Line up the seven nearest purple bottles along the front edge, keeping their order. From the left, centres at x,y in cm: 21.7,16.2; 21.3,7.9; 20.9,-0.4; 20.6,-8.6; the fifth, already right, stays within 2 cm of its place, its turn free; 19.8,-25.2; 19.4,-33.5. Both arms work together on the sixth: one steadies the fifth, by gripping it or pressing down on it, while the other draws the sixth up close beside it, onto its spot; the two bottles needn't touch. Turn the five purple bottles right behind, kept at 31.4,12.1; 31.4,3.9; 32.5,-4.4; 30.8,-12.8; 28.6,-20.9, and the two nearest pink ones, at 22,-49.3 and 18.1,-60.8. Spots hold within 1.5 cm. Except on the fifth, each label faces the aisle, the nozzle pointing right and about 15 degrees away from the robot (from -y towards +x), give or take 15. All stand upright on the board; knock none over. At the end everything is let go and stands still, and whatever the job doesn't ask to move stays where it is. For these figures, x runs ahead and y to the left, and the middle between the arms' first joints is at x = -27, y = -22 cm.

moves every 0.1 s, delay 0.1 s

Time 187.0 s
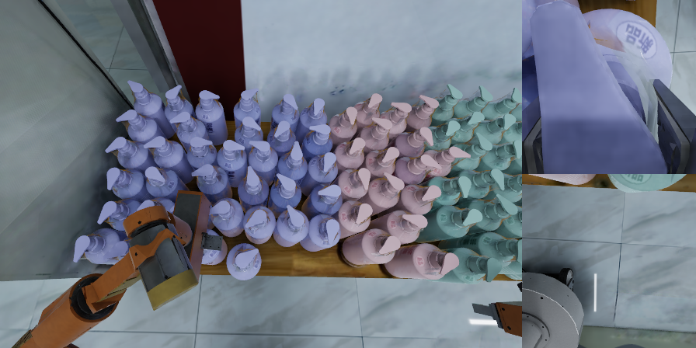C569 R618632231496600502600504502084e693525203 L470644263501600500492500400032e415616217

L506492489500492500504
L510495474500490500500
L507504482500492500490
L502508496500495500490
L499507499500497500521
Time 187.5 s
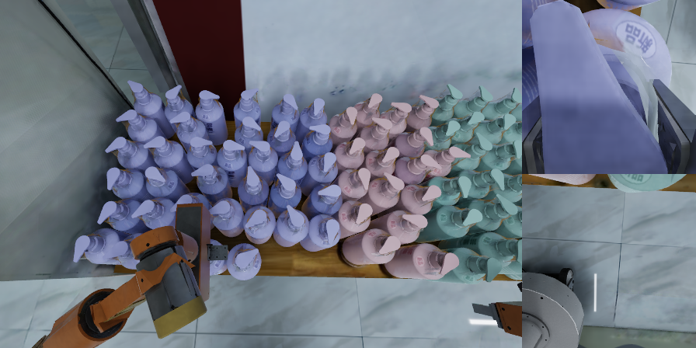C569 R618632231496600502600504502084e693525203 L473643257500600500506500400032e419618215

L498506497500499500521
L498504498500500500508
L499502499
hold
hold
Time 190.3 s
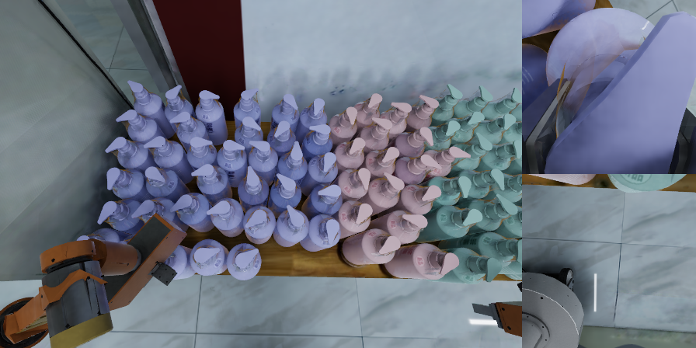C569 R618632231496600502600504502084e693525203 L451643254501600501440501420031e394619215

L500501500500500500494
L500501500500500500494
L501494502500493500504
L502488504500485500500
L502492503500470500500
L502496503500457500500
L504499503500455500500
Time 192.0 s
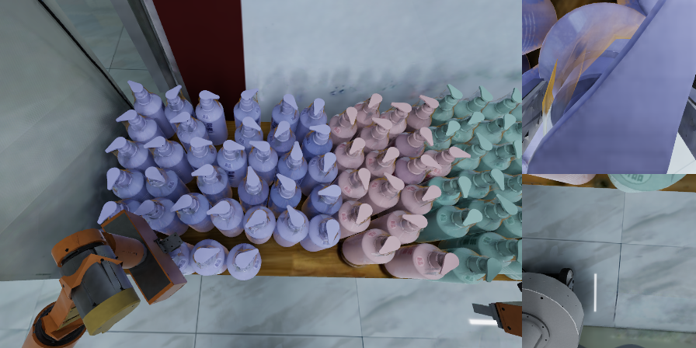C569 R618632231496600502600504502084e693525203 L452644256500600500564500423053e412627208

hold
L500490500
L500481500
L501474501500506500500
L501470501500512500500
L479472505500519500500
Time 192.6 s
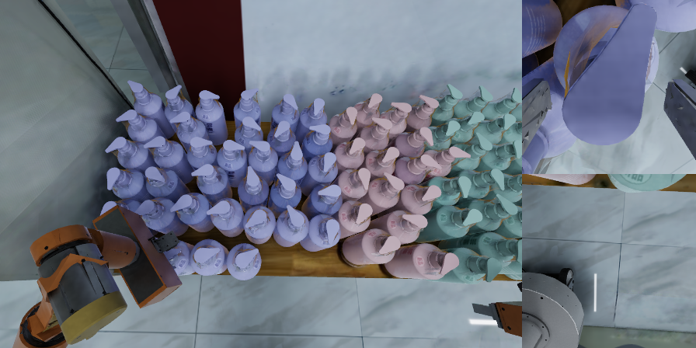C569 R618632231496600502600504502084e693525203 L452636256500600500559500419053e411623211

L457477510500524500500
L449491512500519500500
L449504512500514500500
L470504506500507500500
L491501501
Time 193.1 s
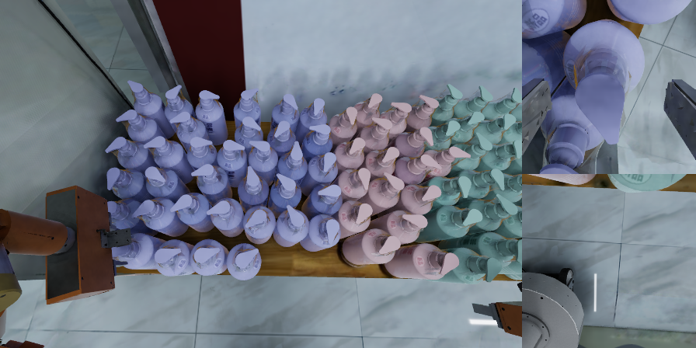C569 R618632231496600502600504502084e693525203 L431630260500600500529500404053e396619216

hold
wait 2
L500509501500499500500
L500517501
L500523500
L500527500
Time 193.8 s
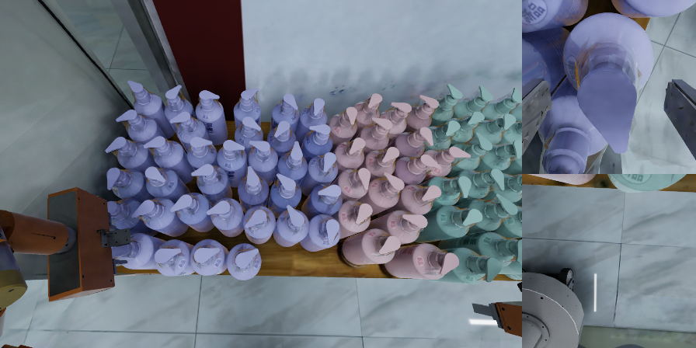C569 R618632231496600502600504502084e693525203 L431634261501600501529500404053e393620214

L500523499
L499517499
L499511499500499501472
L500506499500499501472
L501502500500500500490
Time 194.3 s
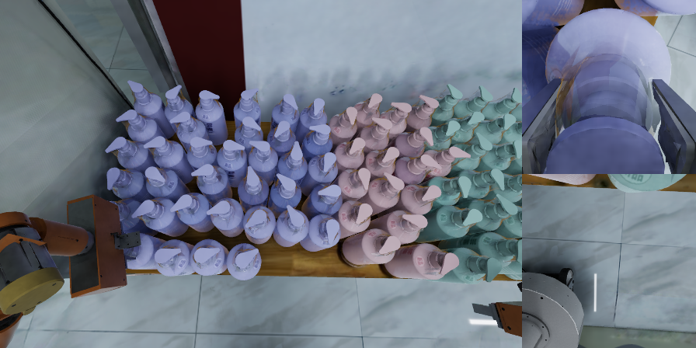C569 R618632231496600502600504502084e693525203 L431643260500600501529500404034e391624210

L500501500500500500493
L500501500500500500493
L500501500500500500493
L500495502500492500490
L501489504500485500490
L501492502500469500490
L501495500501455500490
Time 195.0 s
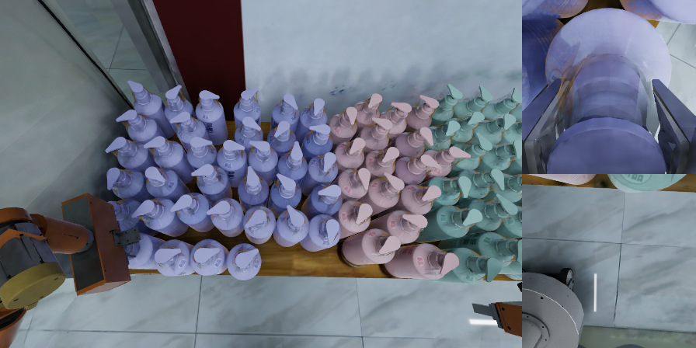C569 R618632231496600502600504502084e693525203 L431642261499600500548500412032e394624210

L502499497500452500504
L502500497500452499500
L502500497500452499490
L502500496500452500490
L502500496500453500504
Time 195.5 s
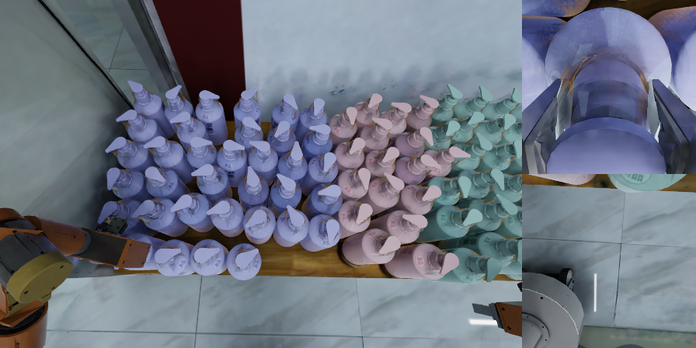C569 R618632231496600502600504502084e693525203 L431641260500600500600500496032e410629206

L502500497500452500500
L502500497500452500490
L502499497500452499490
L502499497500452499490
L502500497500452500490
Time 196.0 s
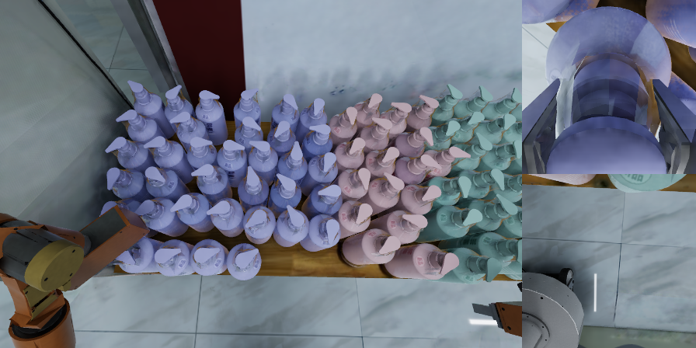C569 R618632231496600502600504502084e693525203 L431641258500600500561500579032e425630202

Re500500500 L502500498500474500490e518498495
Re500500500 L502499499500496500490e510498498
Re500500500 Le510498498
L500500500500478500490
Re500500500 L501500500500478500490e516497496
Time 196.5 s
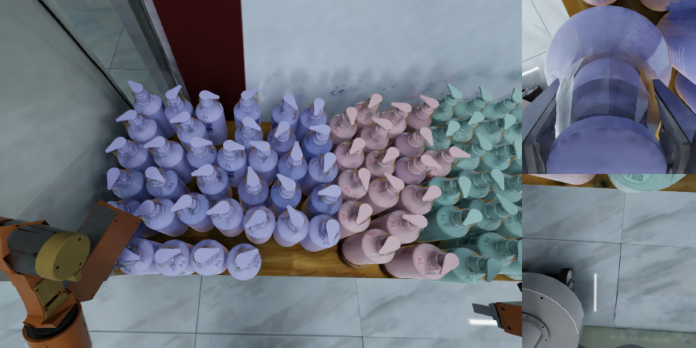C569 R618632231496600502600504502084e693525203 L431641257500600499535501594032e433629200

L501499499500474500490
L501503500501471500490
L501508500500480500490
L500508498500491500521
L500506496500498500521e488508496
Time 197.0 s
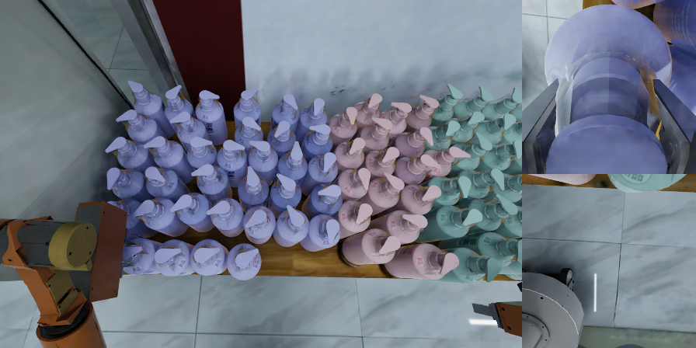C569 R618632231496600502600504502084e693525203 L431643257500600500492500600039e440628197

L500504497500500500508e487506499
L499501499
hold
hold
L500491501508500500500
L500481501515500500500
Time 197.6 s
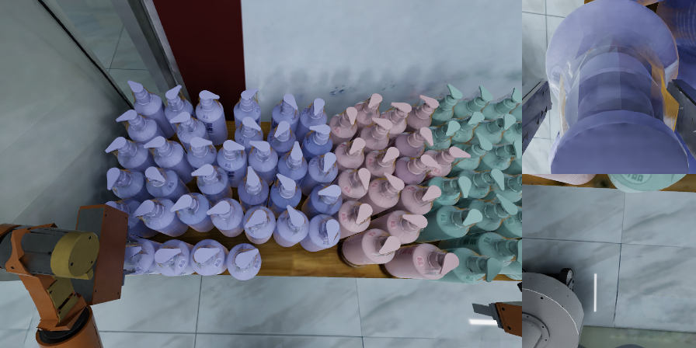C569 R618632231496600502600504502084e693525203 L432643257500600503491497600053e438630196

L499475501516503503500
L500471501514506505500e485505500
L496476501511510508509e475505505
L492483501509515512509
L485490501506516512500
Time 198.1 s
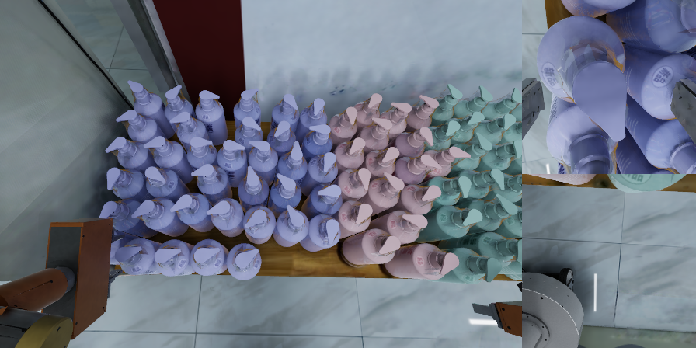C569 R618632231496600502600504502084e693525203 L431630258492596528506472596061e431633195

L479495501504515512500
L476498501499516515500
L475500502494516517500
L476501502494516518500
L476503502496517520500
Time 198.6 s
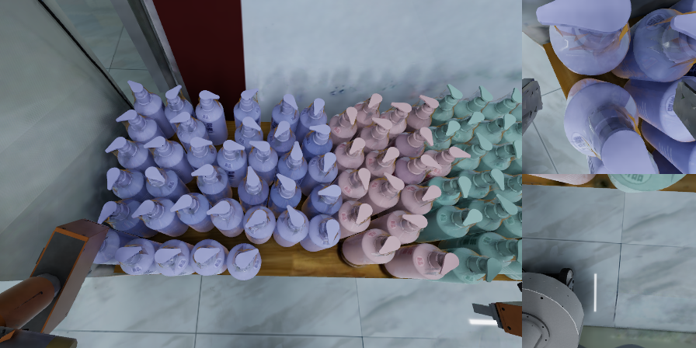C569 R618632231496600502600504502084e693525203 L420628258476592532542480588062e417634197

L482503501495512517500
L489503500494507514500
L495501501497504507500
hold
hold
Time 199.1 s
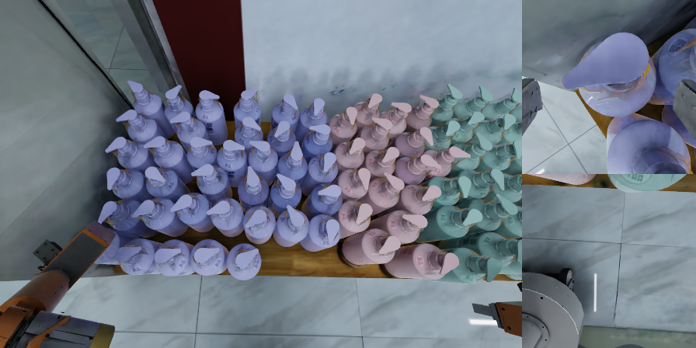C569 R618632231496600502600504502084e693525203 L413630258460587530559500581062e407633199

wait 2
L495506502
L490513505
L490517506
L492517505
L495511503500500500480
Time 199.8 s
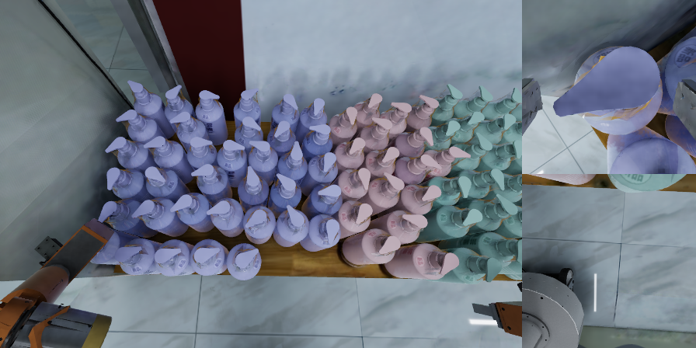C569 R618632231496600502600504502084e693525203 L410634260460587530560499580062e404635197

L497506502500500500480
L499503500500500500492
L500501500500499500493
L500501500500499500493
L500500500500500500493
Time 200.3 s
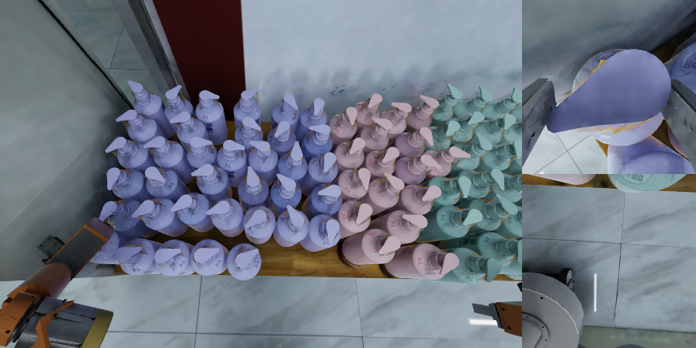C569 R618632231496600502600504502084e693525203 L409636261460586531560499580049e403636196

L500495501500491500504
L502489503500482500500
L503491496500481500500
Re500500500 L502496495500489500490e518498501
Re500500500 L501499499500498500504e513502496
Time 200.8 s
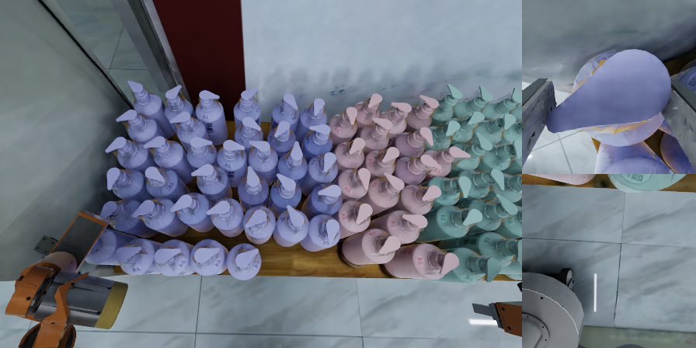C569 R618632231496600502600504502084e693525203 L409635260454587520541500591048e409633199

L502499494501491499500
Re500500500 L501500494500491500500e515500498
Re500500500 Le513501496
Re500500500 Le511501496
L501499494501491500500
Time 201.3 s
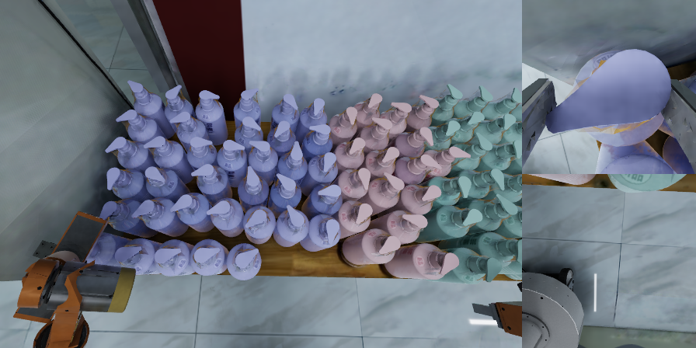C569 R618632231496600502600504502084e693525203 L409635258453587515532501595048e416634198

Re500500500 L501499494501491500500e514499498
Re500500500 L501499499e513500497
L502499494500491499500
Re500500500 L501499494500491500500e513497500
Re500500500 Le512499497
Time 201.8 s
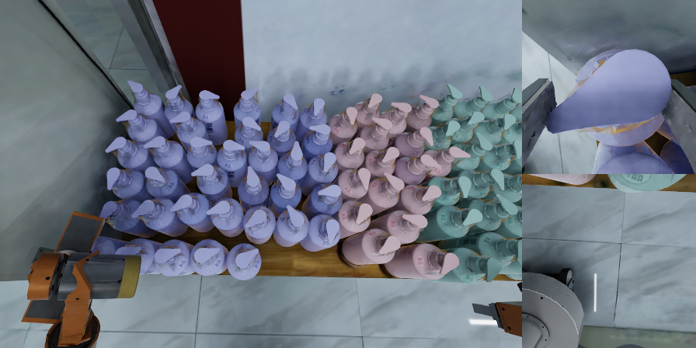C569 R618632231496600502600504502084e693525203 L409635255451587509519501598048e423633197

L502503500500491500500
Re500500500 L502503500500491500500e512497500
L502504501500489500500
L501506498501491500515
L500506496500498500515
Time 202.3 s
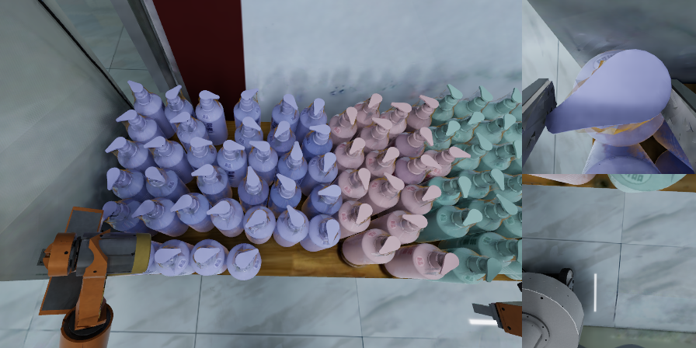C569 R618632231496600502600504502084e693525203 L410636255450587501502500600058e429632197

L500504498
hold
hold
hold
L505492500505507498500
L510483500508513497500
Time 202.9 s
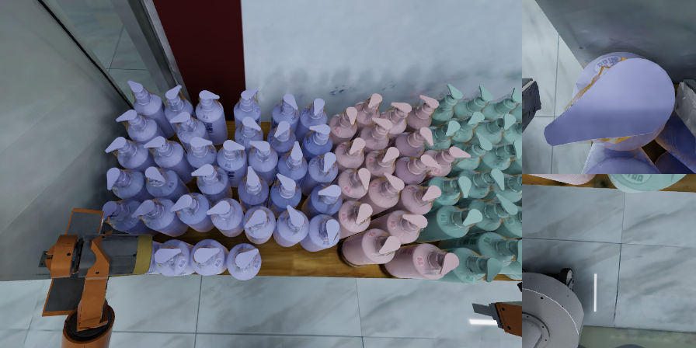C569 R618632231496600502600504502084e693525203 L410636255450587503504498600063e429633196

L511481498501527500490
L510482497494539504490
L504489495496541503500
L499497493500541501500
L498502494500529500500
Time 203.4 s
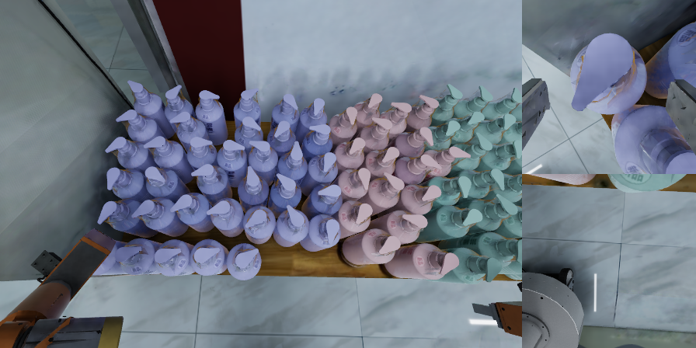C569 R618632231496600502600504502084e693525203 L415628253461587531561500579055e422636193

L498503495500517500500
L499502498500508500500
hold
hold
hold
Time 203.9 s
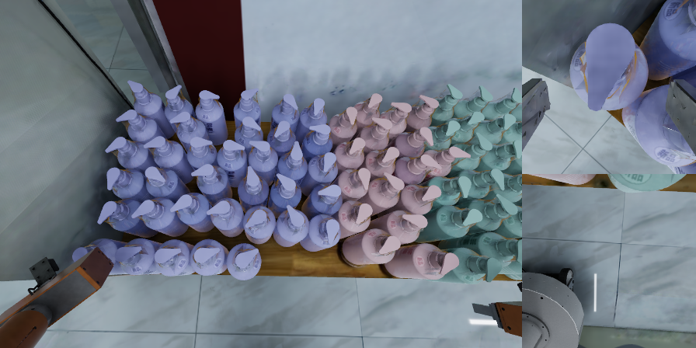C569 R618632231496600502600504502084e693525203 L414629251469587539578500563054e414640188

L498509504
L495517508
L491523510
L490526512
L492522509
L494517506
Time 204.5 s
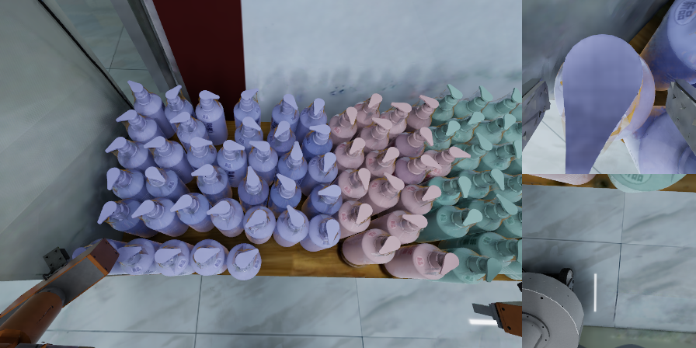C569 R618632231496600502600504502084e693525203 L411639257469586540578499562054e411643183

L496511504500500500470
L497505502500500500470
L498502500500500501490
L500501500500500500493
L500501500499500500493
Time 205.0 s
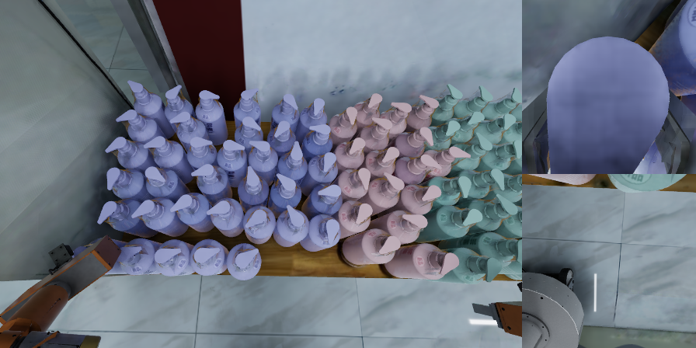C569 R618632231496600502600504502084e693525203 L409642258469586540578499562032e409644181

L500501500500500500493
L500494502500493500490
L500489503500487500490
L500491502500475500504
L500495500500464500500
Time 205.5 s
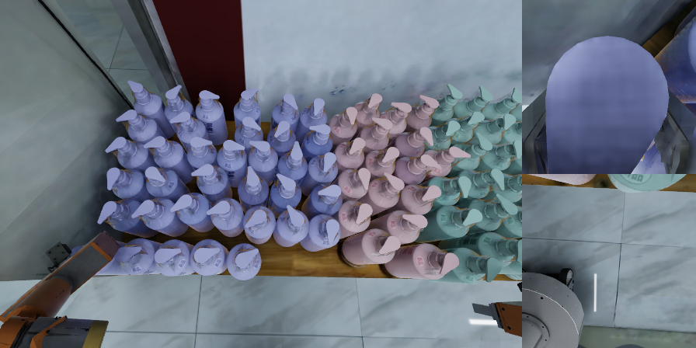C569 R618632231496600502600504502084e693525203 L409641258463587533567501574032e413642184

L501497499500461500490
L501498500500461500490
L501499500500461500490
L501499499500461500504
L501498499500461500500e516478526
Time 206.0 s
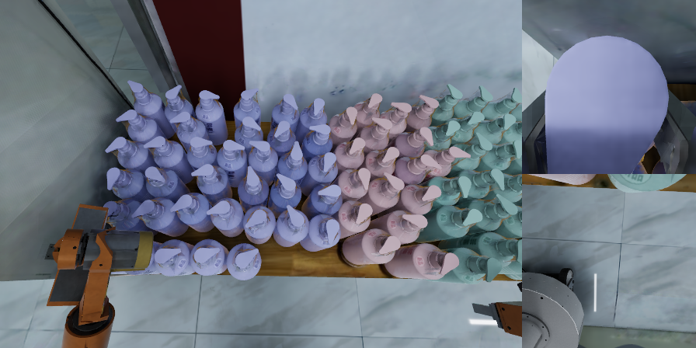C569 R618632231496600502600504502084e693525203 L408641258450587499498500600032e429633196

Re500500500 L501498500500479500500e510486515
Re500500500 L500498501500496500490e509495502
L501500499500482500490
L501504500500476500504
L501506501500484499500
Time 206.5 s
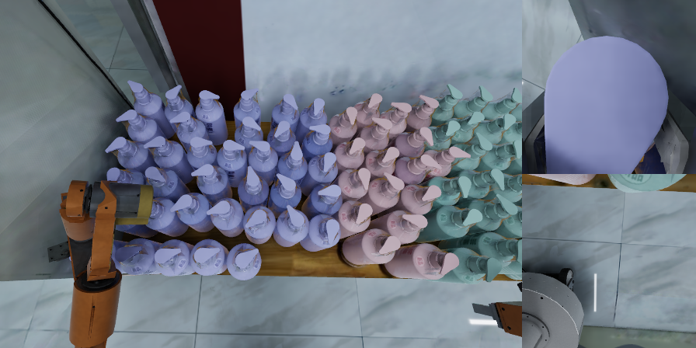C569 R618632231496600502600504502084e693525203 L409641257455587478457500590032e435626203

L500507498500493500521
L500506496500499500521
L500503497500500500507
hold
hold
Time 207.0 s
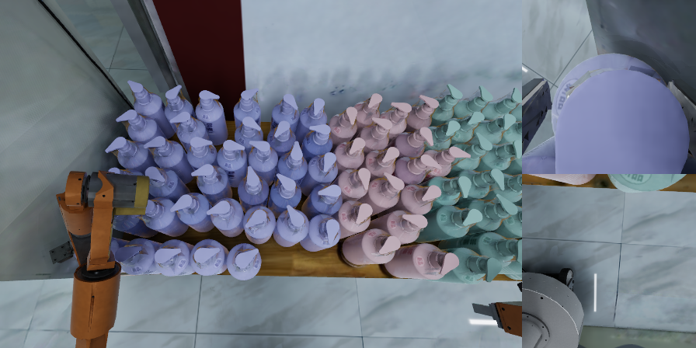C569 R618632231496600502600504502084e693525203 L409643256457587474448500585053e437624204

hold
Le515496497
Le528492494
Le532489494
Le534485494
L502501500
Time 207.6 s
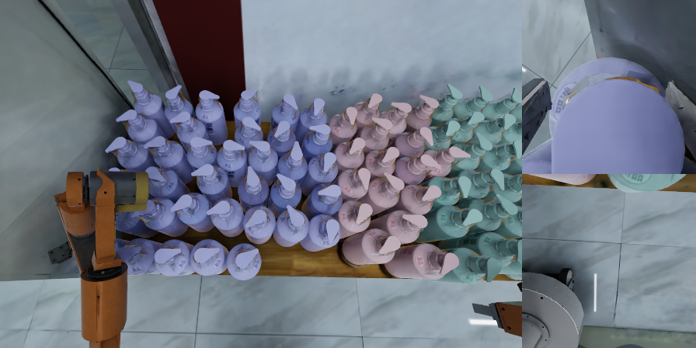C569 R618632231496600502600504502084e693525203 L408643256457586474447499585053e444622203

L503502498
L501502498
hold
hold
L505491503
